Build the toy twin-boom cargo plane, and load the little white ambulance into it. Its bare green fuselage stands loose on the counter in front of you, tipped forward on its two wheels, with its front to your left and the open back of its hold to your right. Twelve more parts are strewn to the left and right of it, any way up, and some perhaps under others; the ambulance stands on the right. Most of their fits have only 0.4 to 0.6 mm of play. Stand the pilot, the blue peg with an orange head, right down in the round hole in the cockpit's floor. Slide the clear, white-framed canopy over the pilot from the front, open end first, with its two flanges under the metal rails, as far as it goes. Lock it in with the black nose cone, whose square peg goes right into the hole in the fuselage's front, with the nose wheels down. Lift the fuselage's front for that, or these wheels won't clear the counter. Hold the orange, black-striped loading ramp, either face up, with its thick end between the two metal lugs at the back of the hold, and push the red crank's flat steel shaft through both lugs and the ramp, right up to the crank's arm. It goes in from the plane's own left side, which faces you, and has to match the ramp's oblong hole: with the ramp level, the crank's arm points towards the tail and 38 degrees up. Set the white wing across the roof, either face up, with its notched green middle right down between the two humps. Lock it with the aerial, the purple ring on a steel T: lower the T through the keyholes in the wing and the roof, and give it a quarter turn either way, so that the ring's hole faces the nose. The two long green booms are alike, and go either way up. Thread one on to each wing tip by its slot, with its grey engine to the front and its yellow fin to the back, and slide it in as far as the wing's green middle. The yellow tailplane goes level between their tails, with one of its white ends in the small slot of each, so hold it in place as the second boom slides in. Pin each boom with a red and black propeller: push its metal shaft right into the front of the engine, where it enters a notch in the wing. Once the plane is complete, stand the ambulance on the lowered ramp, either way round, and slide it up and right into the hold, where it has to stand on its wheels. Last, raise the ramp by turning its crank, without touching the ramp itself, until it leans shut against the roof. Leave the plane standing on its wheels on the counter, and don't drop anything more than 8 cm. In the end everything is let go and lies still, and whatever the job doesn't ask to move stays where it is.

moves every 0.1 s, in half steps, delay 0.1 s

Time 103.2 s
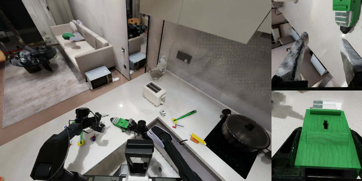C546 R470727375412515546546499589066 L445683362555561557464579450052

R491498490
R493500490
R494500492
R494500492
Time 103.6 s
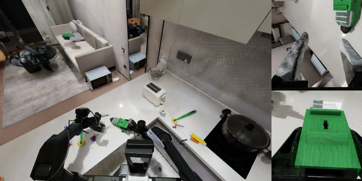C546 R470727375412515546546499589066 L445683362555561557464579450052

R496500492
R496502494
hold
hold
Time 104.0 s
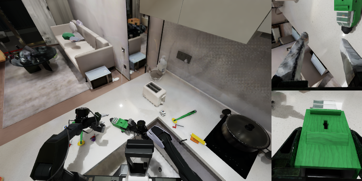C546 R469727374412515545545499589066 L445683362555561557464579450052

hold
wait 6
R500498500500500500518
R500498500500500500518
R502498502500502500513
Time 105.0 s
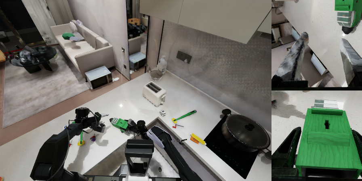C546 R469727373411516543544500590075 L445683362555561557464579450052

R509498512
R509498512
R509498512
R509498510
